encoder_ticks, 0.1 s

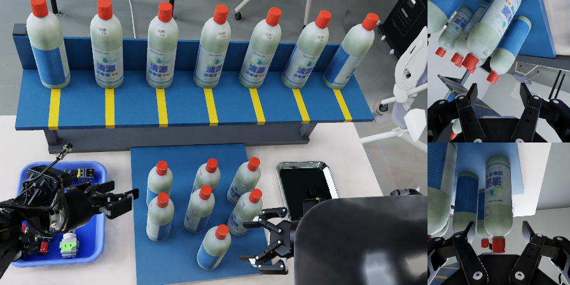R joints 102 -36 -56 116 -98 -27 -2, 272 -46 181, 19 78 -59, -97 24 1, 75. L joints -41 67 -20 -99 81 -9 -24, 379 218 229, 54 -70 -47, 52 72 -46, 71. Camera -7 193 994, 54 -20 -82, -10 -98 17
3207,1638,1407,3364,927,1744,2027,75,1581,2805,1817,920,2971,1947,1774,71

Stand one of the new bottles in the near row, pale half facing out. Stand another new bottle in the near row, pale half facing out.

3198,1627,1423,3363,920,1759,2030,76,1550,2785,1828,929,3073,1933,1758,72
